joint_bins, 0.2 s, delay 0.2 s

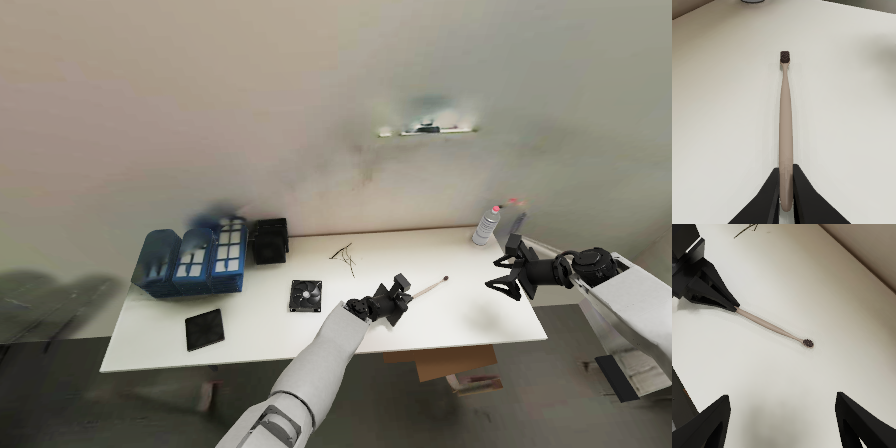R joints -10 -49 25 84 -17 -19 47, 582 -322 187, 39 58 -72, 83 -55 1, 65. L joints 20 0 -34 -42 1 -7 31, 600 -139 22, 43 -79 -43, -86 -50 6, 8. Torso joints -135. Base. Camera 159 62 904, 63 1 -77, 0 -100 -1

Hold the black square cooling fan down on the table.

128 128 128 128 128 128 128 185 132 129 117 134 139 124 126 0 128 128 128 128
